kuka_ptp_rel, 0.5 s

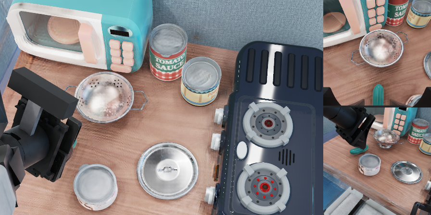R joints 27 73 35 -14 31 37, 285 73 40, 70 -22 -68, -34 -94 -5, 44. Camera -11 -161 793, 47 10 -88, 21 -98 0

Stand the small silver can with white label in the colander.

PTP_REL {A1 -11.12, A2 -18.15, A3 -3.31, A4 -13.63, A5 -15.50, A6 -19.28}
GRIP(43.7)
